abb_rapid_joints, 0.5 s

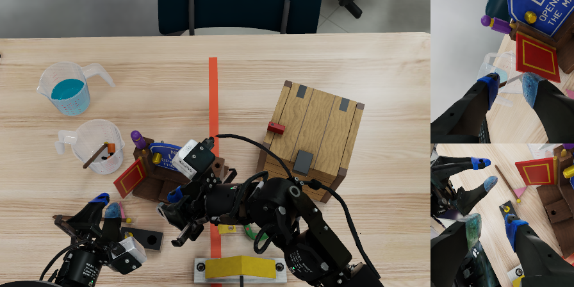R joints 4 15 -34 107 42 14 -57, 216 77 186, 19 79 -58, 78 -48 -40, 22. L joints 34 -31 14 90 39 27 -12, 237 176 136, 96 -22 -20, -27 -38 -88, 23. Camera 1 2 865, 43 0 -90, 0 -100 0
T_ROB_R: MoveAbsJ [4.5,15.4,-34.4,106.8,42.4,14.1,-57.3], vmax, fine, tool0;
T_ROB_R: g_MoveTo 22.4;
T_ROB_L: MoveAbsJ [33.5,-31.2,13.6,90.4,39.4,27.2,-11.9], vmax, fine, tool0;
T_ROB_L: g_MoveTo 23.4;

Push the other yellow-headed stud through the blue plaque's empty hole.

T_ROB_R: MoveAbsJ [5.0,10.3,-45.7,93.9,22.7,17.3,-44.5], vmax, fine, tool0;
T_ROB_R: g_MoveTo 23.4;
T_ROB_L: MoveAbsJ [37.2,-36.5,7.4,87.8,32.4,24.5,-22.8], vmax, fine, tool0;
